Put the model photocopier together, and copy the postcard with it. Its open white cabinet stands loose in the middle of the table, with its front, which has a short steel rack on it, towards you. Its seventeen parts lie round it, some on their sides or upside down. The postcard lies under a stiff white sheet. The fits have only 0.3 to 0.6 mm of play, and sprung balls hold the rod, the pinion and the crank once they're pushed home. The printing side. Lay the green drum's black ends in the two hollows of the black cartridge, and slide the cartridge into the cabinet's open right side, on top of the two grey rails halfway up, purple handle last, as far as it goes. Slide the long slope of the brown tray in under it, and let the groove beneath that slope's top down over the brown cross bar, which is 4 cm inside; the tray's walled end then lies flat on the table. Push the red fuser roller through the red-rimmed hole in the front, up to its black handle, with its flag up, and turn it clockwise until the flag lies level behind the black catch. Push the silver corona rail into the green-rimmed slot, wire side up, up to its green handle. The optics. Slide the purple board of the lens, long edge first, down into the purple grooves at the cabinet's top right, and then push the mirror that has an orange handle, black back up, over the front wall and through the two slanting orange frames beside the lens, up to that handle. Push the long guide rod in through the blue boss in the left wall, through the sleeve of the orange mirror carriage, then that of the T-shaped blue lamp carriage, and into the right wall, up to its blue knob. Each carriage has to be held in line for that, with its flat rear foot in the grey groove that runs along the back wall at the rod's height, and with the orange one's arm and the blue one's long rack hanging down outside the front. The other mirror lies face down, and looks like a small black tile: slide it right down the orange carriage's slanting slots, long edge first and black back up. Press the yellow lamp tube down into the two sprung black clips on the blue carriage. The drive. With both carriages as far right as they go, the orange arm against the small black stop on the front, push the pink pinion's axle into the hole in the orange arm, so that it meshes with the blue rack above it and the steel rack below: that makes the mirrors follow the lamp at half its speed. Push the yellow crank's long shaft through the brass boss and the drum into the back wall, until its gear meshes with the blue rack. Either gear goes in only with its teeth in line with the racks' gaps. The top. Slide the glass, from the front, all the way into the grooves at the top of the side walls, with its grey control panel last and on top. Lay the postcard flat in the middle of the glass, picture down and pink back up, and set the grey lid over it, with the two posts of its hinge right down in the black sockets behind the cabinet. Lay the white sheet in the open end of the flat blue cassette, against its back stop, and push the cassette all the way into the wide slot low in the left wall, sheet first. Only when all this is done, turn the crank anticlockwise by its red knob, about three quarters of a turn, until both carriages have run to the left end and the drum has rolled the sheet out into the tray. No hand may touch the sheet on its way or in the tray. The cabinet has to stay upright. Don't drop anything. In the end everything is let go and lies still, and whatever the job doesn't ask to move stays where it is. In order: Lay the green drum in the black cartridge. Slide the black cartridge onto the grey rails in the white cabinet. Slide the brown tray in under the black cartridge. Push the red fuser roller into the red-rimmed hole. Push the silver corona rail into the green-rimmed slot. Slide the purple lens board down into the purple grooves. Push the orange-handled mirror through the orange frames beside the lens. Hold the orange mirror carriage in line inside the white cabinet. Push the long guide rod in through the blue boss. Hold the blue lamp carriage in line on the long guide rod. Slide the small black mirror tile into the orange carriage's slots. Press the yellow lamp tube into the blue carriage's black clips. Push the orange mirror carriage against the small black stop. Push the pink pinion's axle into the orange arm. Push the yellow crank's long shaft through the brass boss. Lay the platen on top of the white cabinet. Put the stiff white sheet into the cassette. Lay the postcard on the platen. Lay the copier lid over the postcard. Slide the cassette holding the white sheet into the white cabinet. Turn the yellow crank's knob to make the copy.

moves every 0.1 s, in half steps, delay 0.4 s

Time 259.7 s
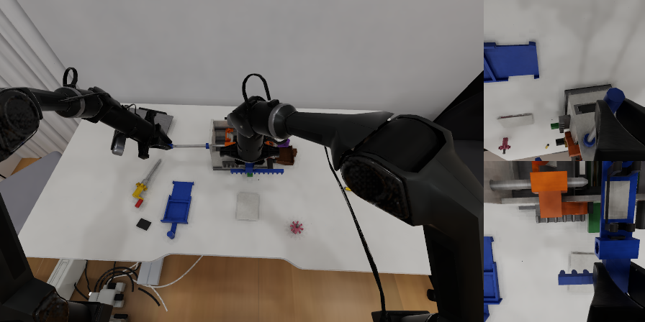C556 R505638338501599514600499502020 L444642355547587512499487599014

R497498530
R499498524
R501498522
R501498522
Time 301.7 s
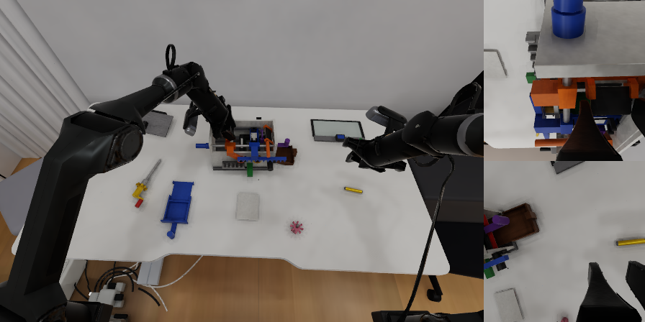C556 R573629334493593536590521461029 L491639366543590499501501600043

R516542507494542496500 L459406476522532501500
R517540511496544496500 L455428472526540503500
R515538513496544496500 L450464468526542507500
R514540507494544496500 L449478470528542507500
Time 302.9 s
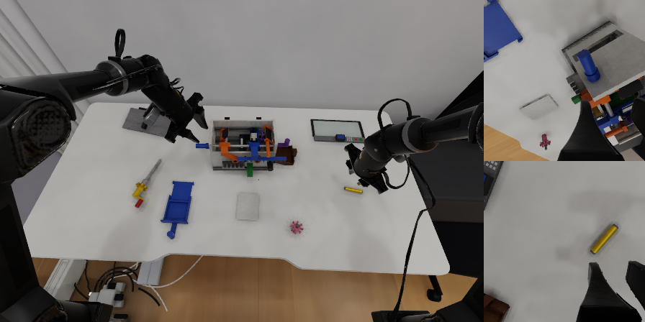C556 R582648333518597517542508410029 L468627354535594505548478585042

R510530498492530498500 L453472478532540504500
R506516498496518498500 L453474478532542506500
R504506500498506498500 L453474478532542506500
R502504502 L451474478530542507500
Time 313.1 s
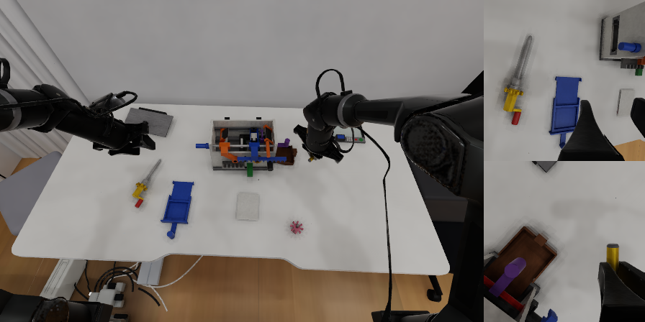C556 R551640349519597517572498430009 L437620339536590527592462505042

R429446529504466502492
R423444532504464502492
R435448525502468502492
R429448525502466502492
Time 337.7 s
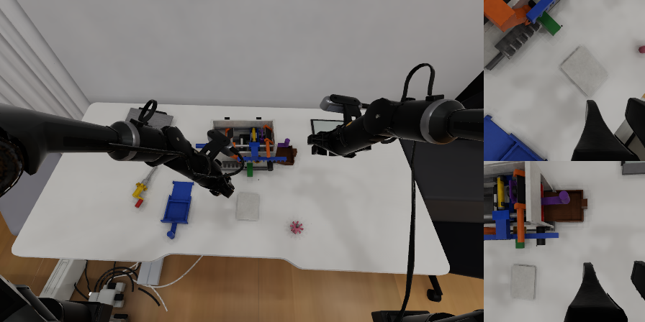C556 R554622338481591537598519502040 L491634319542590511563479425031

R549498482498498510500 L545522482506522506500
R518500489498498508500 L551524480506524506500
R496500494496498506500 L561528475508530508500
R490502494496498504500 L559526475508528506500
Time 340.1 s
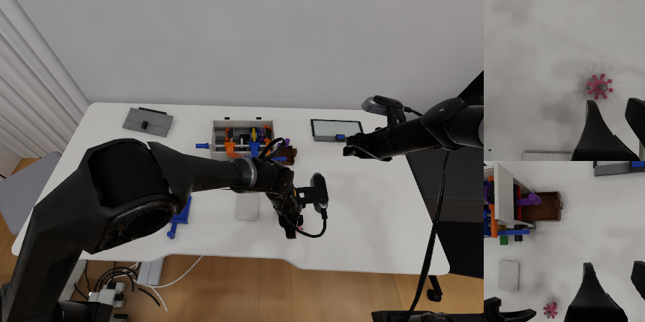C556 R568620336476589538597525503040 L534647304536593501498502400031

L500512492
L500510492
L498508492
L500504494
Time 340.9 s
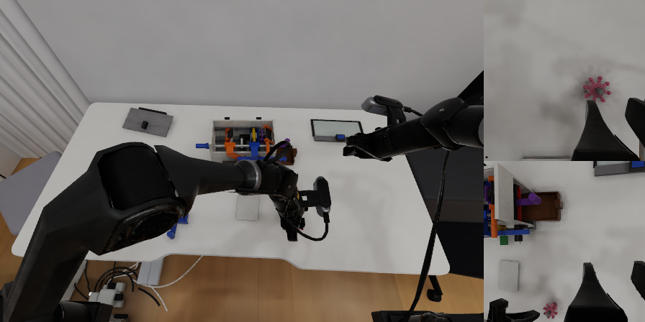C556 R568620336476589538597525503040 L535649303534594499496501400031

L504518500
L508530502
L512534501500498500500
L512526503
L514518505502496496500
L516512507504496494500
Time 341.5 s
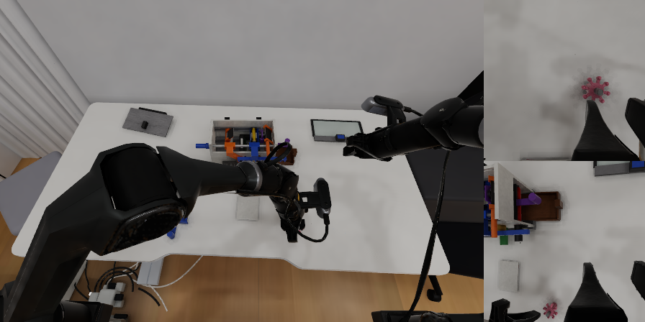C556 R568620336476589538597525503040 L534650302534594499496500400031

L516512507504496494500
L516512507502498494500
L514512507
L514512507
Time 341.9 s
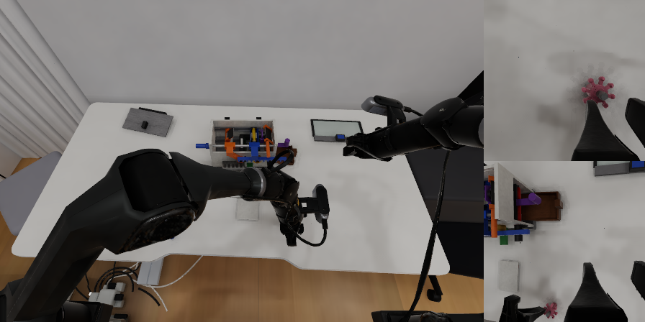C556 R568620336476589538597525503040 L535656302532595498495499400031

L512506507502496496500
L510500510504496496500
L508496510504496496500
L508494508504496496500
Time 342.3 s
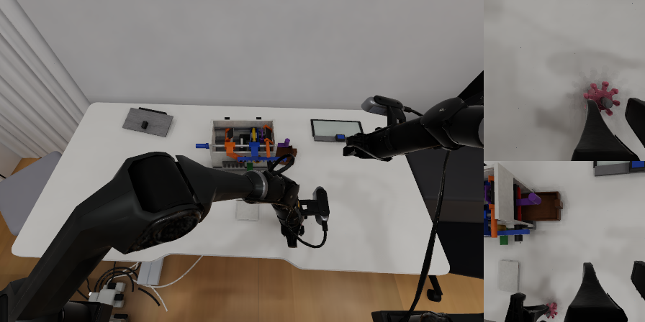C556 R568620336476589538597525503040 L536659302532595498495499400031

L508496508
L508496508
L506496506
L504496504
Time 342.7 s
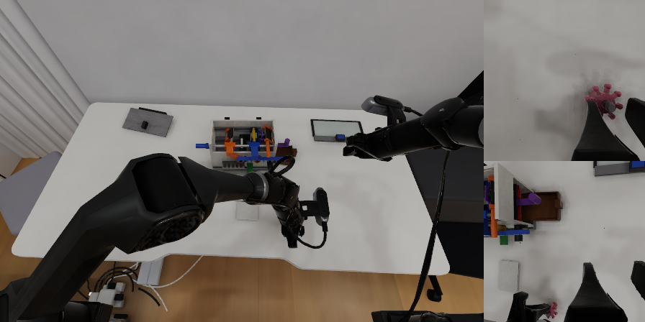C556 R568620336476589538597525503040 L536660302533595498495500400031

L502498502
hold
hold
L500498500500500500469
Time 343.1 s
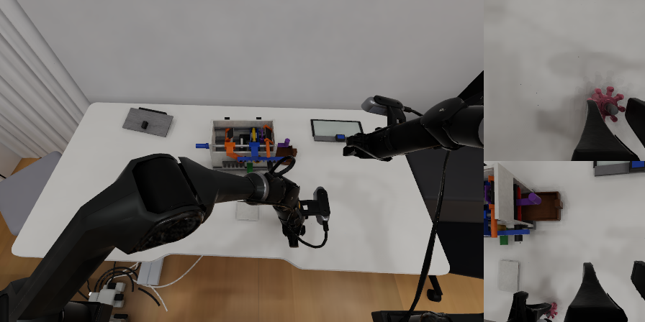C556 R568620336476589538597525503040 L537660302534594499497501400031

L500498500500500500469
L500498500500500500485
L498500500500500500494
L500500500498500500494
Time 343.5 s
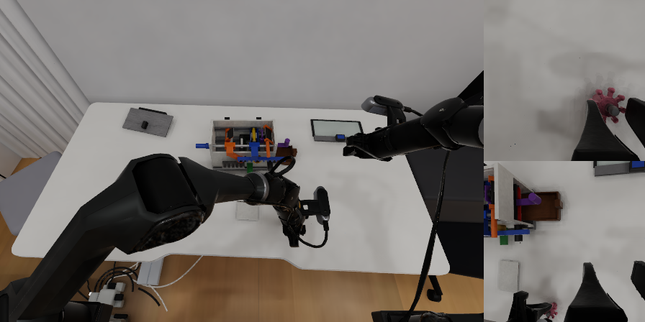C556 R568620336476589538597525503040 L537659303534594500497501400024

L500500500500500500494
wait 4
L496470502496498500494
L492440502494494500494
L492436500492492500494
L480442505482482501494
L468456508472474501494
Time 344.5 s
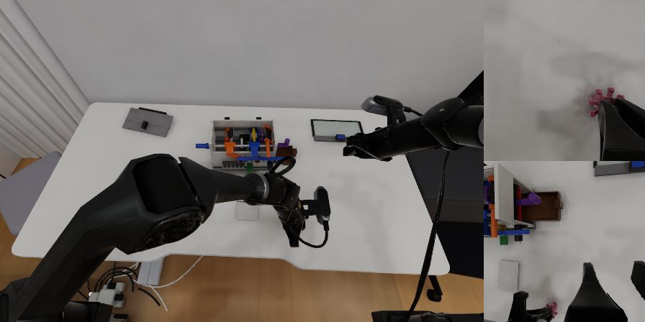C556 R568620336476589538597525503040 L537659303534594500497501400007

L462464510464468500494
L462468510460464500494
L462468508458464500494
L464470506458464500494
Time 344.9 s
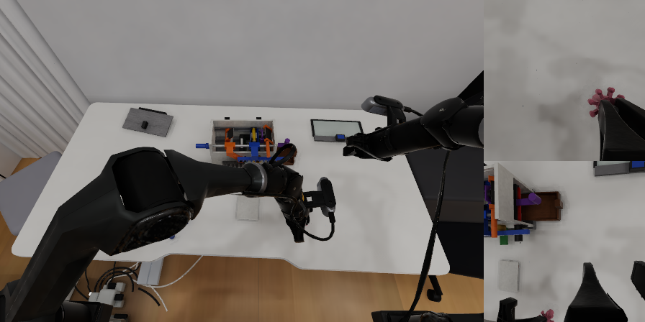C556 R568620336476589538597525503040 L537650303536593498502497400007

L466468502458464498494
L466468502458464498494
R506486500510498490495 L466468504458464498494
R512472501519496477495 L466468504458464498494
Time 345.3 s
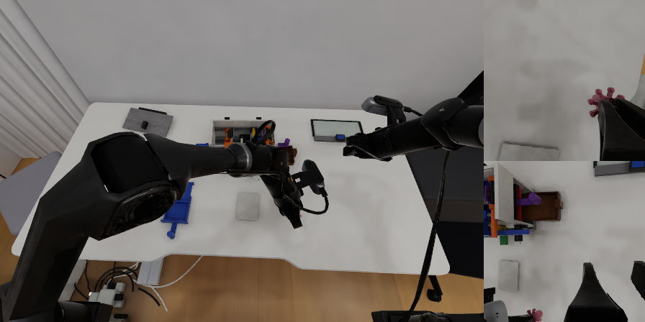C556 R568620336476589538597525503040 L532644306539591486524475406007

R512476499524494467500 L466470504458464498494
R514490497528490463500 L468470504458466498494
R504502498528486465500 L468472504458466496494
R494506500530480467500 L468472504458466496494
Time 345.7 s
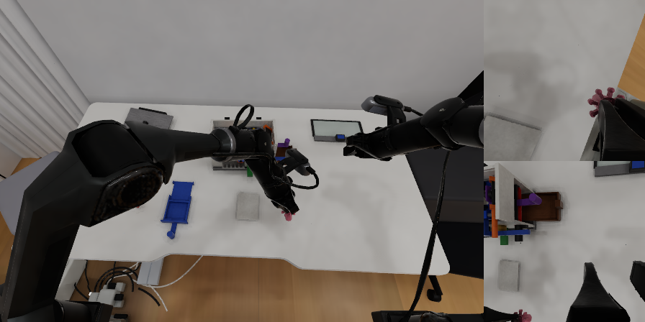C556 R568618336478589540597522505036 L527640308544587476542457420007

R484506501531476469500 L468472504458466496494
R480506499530472467500 L470472503458466496494
R478506495531472469500 L470472503458466496494
R476506491531470469500 L470472503458464496494
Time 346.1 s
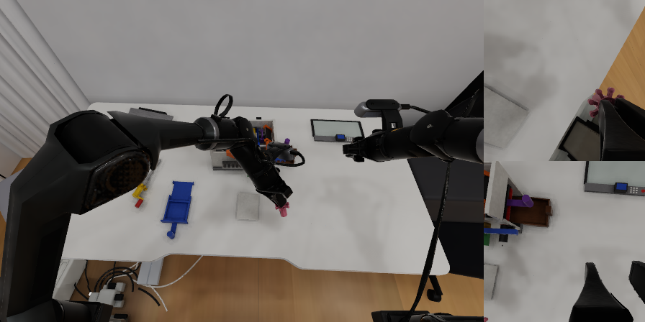C556 R568619335491586551599502514035 L522636310551580469555441441007

R465504490531468475500 L470474503458464496494
R455502486531466479500 L470474503458466496494
R439500481529462489500 L472476503458466494494
R427498475526460495500 L472476503458466494494
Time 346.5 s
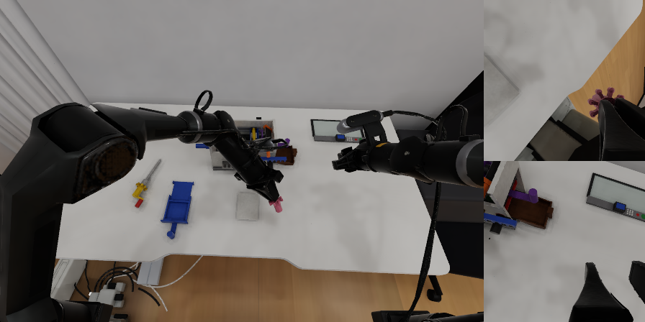C556 R565620335495579561595485527035 L518634312558573465564432463007

R420496468522460503500 L472478505460468494494
R416496462520460507500 L474478505460468494494
R438496469514470509500 L482480501470478493494
R438494463511472512500 L482480501472478493494
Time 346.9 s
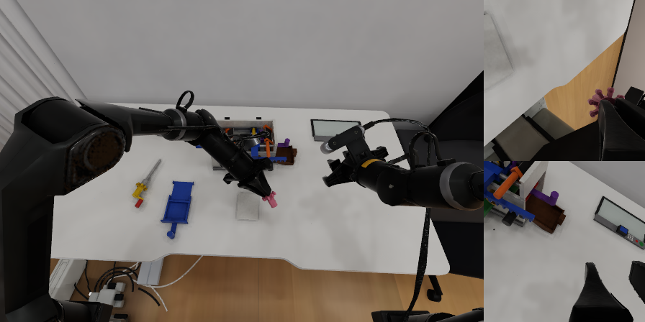C556 R557621332490570571585469542035 L513631313566565463568427492007

R434494455509470516500 L480480501470476493494
R440496457507472514500 L482480501474478493494
R438494451507470516500 L482482503472478493494
R435492443505468518500 L480480505470476493494
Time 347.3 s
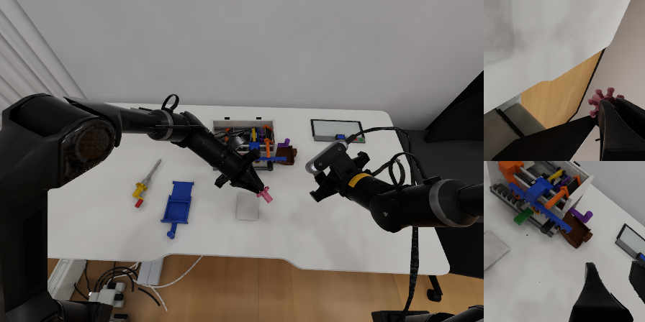C556 R545621327474563574576466556035 L509630315573558464566427517007

R441492447503472518500 L482482503472478493494
R441492441501472520500 L482482503472478493494
R441490433499470520500 L480480503472476493494
R447490434499472518500 L482480503474478493494
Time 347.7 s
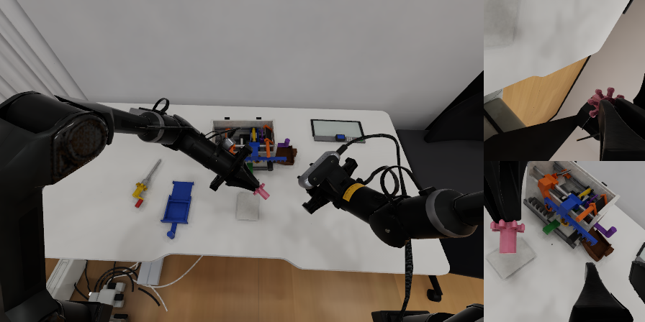C556 R536620321459558571569469566035 L507629316579553467562429534007

R446498451497476518500 L488482499482486493494
R448504466497482516500 L494484496490494492494
R455504476497486512500 L498484496494500494494
R464502492500492510500 L500484494496500494494
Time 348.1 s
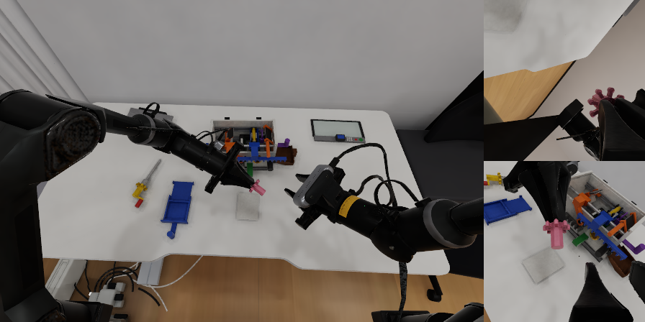C556 R525619312442552562559475577035 L504628317583548472555436554007

R470502505500496508500 L500486494496500494494
R475500513502498506500 L500486494496502494494
R481500515502500506500 L500488494496502494494
R483500513 L500492496
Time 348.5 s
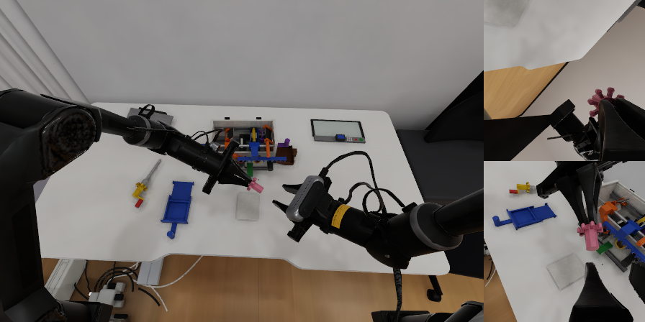C556 R519621307435551556554479582035 L503628318585546474552437558007

R484500511
R484498511
R484498511
R488494509
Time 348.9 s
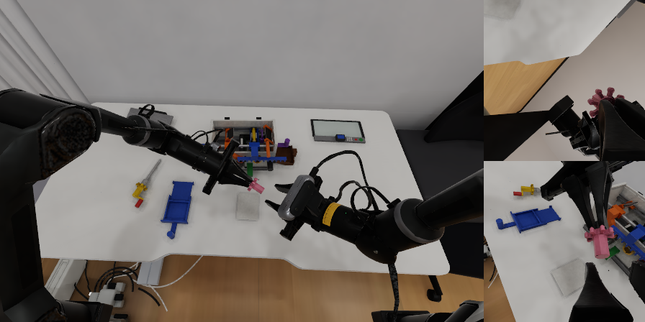C556 R516623309434551555553480583035 L503626316585544472552437558007

R492492504
R494492502
R496492500
R496492502
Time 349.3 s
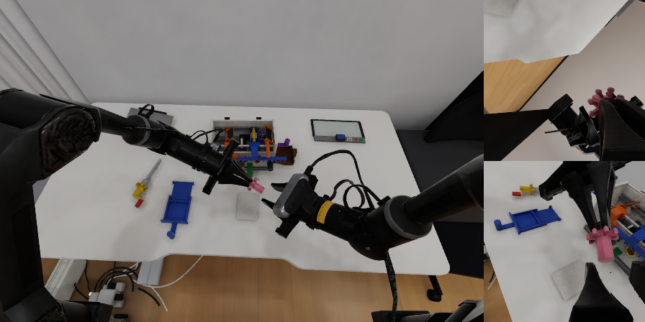C556 R514624310434551555553480583035 L503626317586543472551437558008

R496490502
R496492502
R498496500
hold
hold
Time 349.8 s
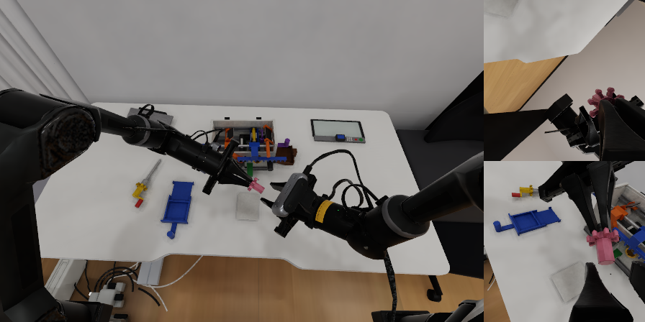C556 R513624311433550555553480582035 L503626317586543472551437558008

hold
hold
R492506506
R485510513
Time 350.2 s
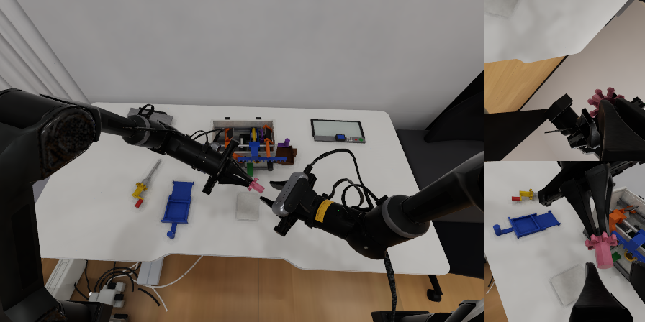C556 R513623311433549556553480582035 L503626317586543472551437558008

R481510515
R485508513
R488508511
R490508510
R491510512
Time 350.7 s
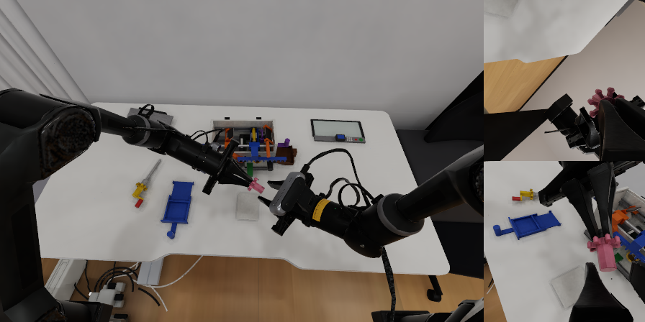C556 R512624312432549555553480582035 L503626317586543472551437558008

R491510512
R491510512
R494508508
R498506504
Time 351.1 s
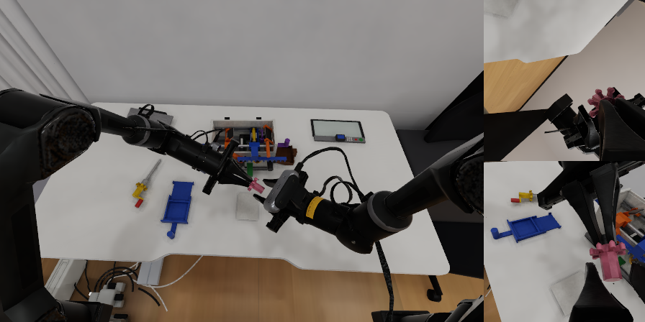C556 R509625314432548555553480582035 L503626317586543472551437558008

R500506500
R500504500
R502504500
R502504502
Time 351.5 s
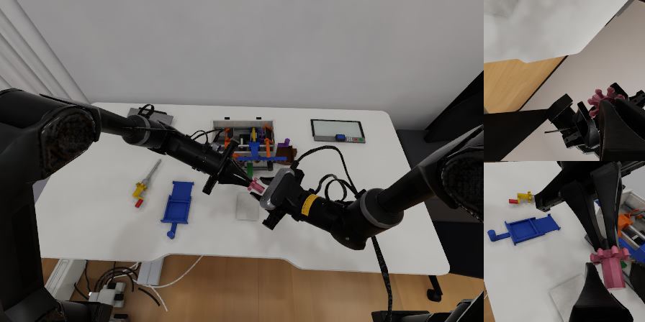C556 R508626315432548556553480582035 L503626317586543472551437558008

R502504500
hold
hold
R500500500500502498465
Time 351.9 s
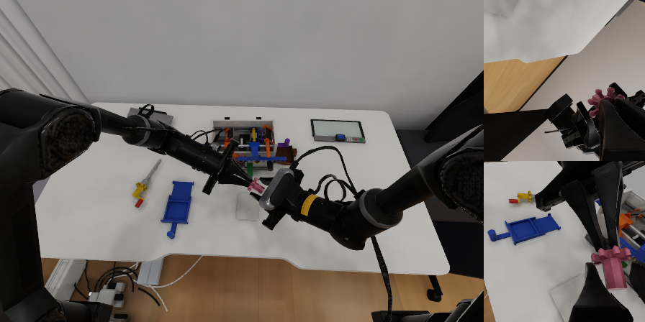C556 R508626315432548555553480582035 L503626317586543472551437558008

R500500500500502498465
R500500500500500500481
R500498502500500500486
R500498500500500500486
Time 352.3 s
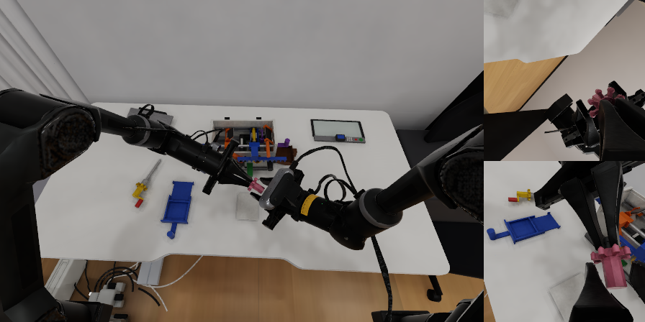C556 R508627315433549556553480582020 L503626317586543472551437558008

R500498500500500500486
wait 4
L500500502502500500516
L500502500500500502516
L498502500500500502511
L498502502
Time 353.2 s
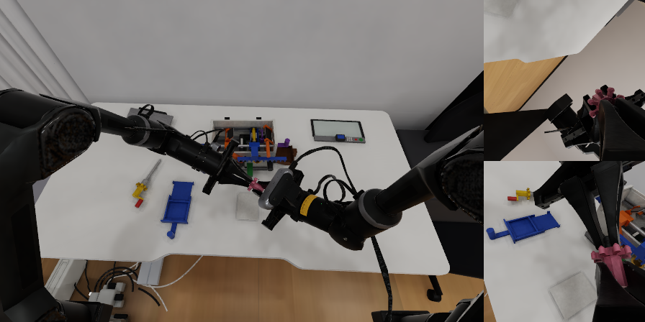C556 R508627315433549556554480582015 L503626317586543472551437559007

hold
hold
hold
hold
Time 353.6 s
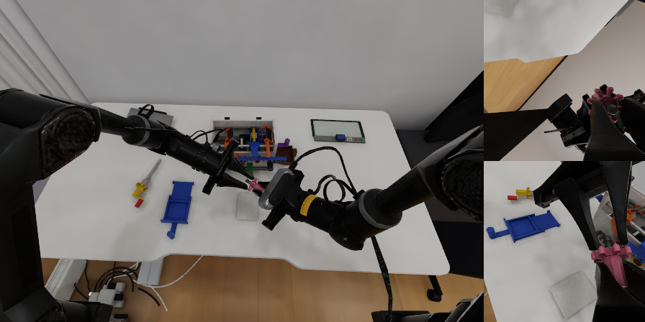C556 R508627315433550556554480582015 L503626317586543472551437559022

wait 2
R504504502498510502490 L474488509
R508508502494522502490 L449476518502500500500
R510508502494522502490 L449474516
R504520506490528502490 L441476515508502504500
R499532512488532503490 L435480515514502509500
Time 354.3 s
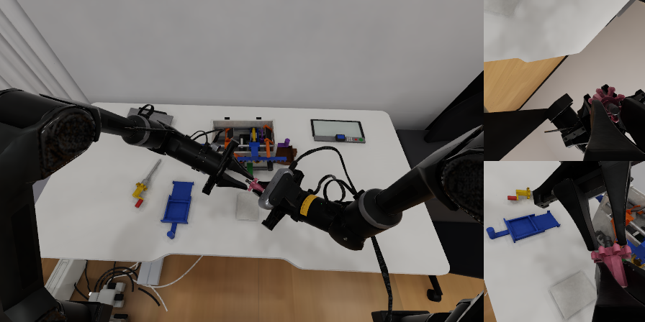C556 R508627315434550556554480582016 L502626317585544471552438559022

R493536514490530502490 L438482511515504511500
R489540525488538505490 L431492513519504519500
R485544529488544505490 L425500514525504525500
R484548533486548505490 L417506518531504529500
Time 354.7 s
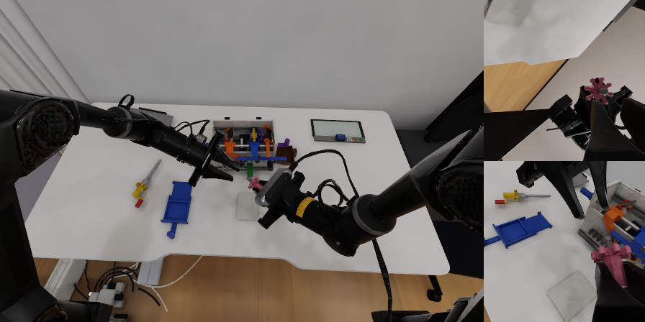C556 R508628316441551563565484574016 L492622321584547475553436556022

R487554531484550505490 L415508522536504532500
R487558529482550503490 L413510524538504532500
R487558527482550503490 L413510524538504532500
R487558525482548503490 L413510524538504532500
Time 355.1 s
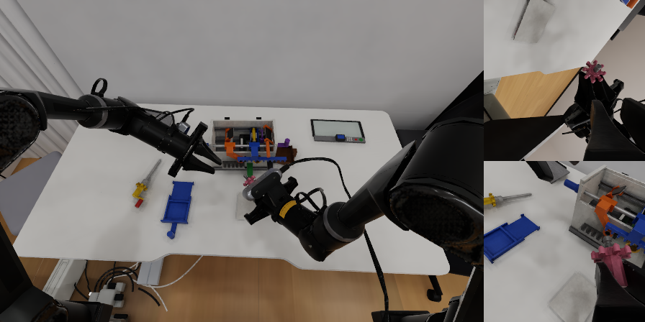C556 R505633320453552571578488561016 L482619324579558479560435547022

R487558525482548503490 L413508524538504532500
R487558525482548503490 L413508526538504532500
R485560523482548503490 L413508526538504532500
R492546510486532501490 L441508517525504523500
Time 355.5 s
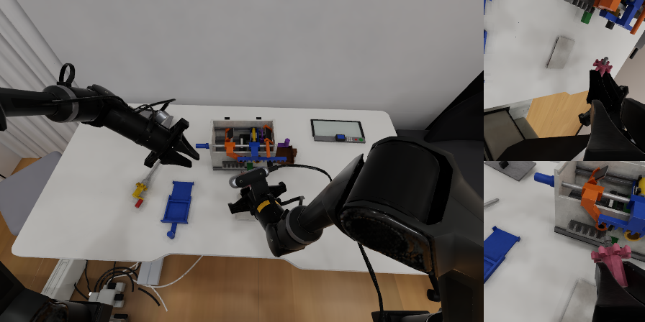C556 R501641327475556579594495534016 L466620329565575493573439531022

R497536518490520498490 L447506517523504521500
R497530526492510498490 L449506514523502519500
R496526532494508498490 L449506516523502521500
R501522522494506498490 L461506512517502515500
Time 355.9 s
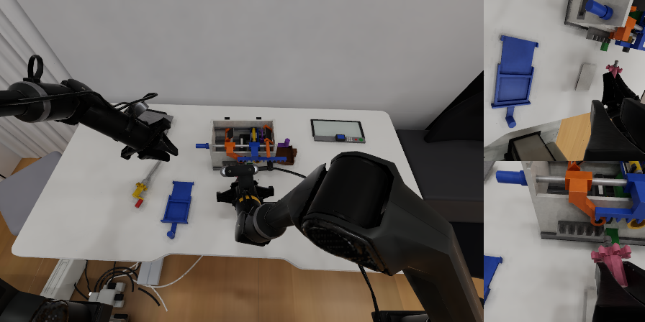C556 R499647331492560579599499510016 L454620333554584506582446520022

R504518510494504496490 L467506512515502513500
R504516500 L470506507513502511500
R504514498 L470504509513502511500
R504514498 L474504507513502511500
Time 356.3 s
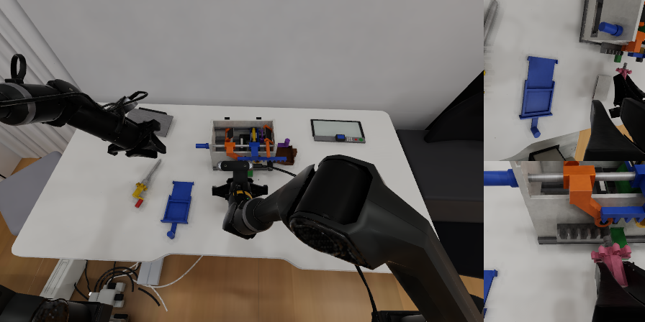C556 R497651336498562578600500503016 L445620336545588516588453512022

R504514498 L476504507510502510500
R502512498 L478504505510500510500
R502506500 L478504505508500508500
L478504505508500508500
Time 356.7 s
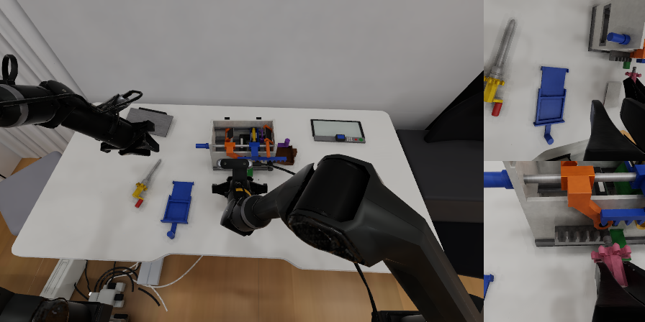C556 R497651336499563577600499502016 L441620337541589521590457508022

L484506505506502506500
L490506502504502506500
L494506500
L496504500
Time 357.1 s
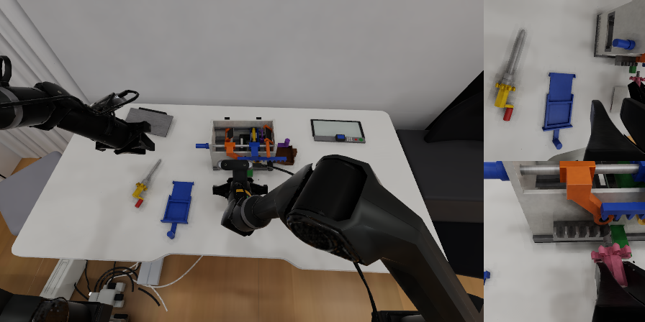C556 R498653336499564577600498502016 L439619338538589524591459507022

L498504500
L498504500
L498504500
hold
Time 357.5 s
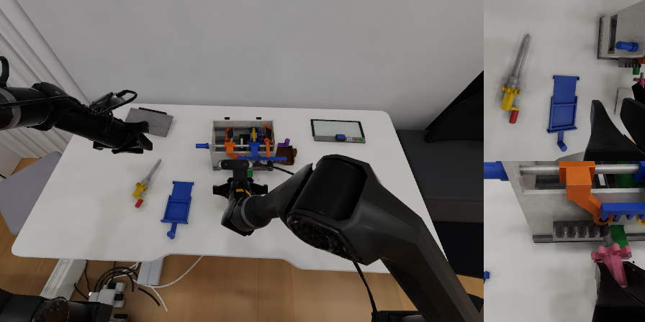C556 R498653336499564576600498502016 L437620338537589526592461505022

hold
hold
hold
R500500508
